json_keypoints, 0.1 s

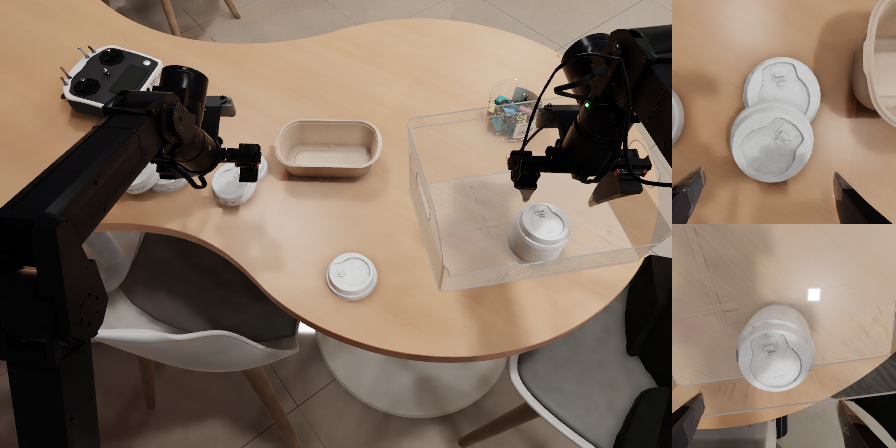R 427 -280 129, 4 0 -100, -7 -100 0, 87. L 539 224 67, 40 -9 -91, -11 -99 5, 87. Camera 2 2 699, 56 4 -83, 1 -100 -5
{"right": {"points": [421.4, -280.1, 248.9, 430.6, -226.9, 129.2, 422.8, -333.7, 129.0]}, "left": {"points": [491.4, 235.5, 176.3, 533.3, 171.4, 69.5, 545.6, 277.5, 64.2]}}

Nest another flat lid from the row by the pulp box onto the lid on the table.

{"right": {"points": [421.5, -280.3, 248.9, 430.7, -226.7, 129.1, 422.8, -334.2, 128.9]}, "left": {"points": [505.3, 233.2, 150.4, 545.9, 168.1, 43.5, 558.3, 275.0, 37.4]}}
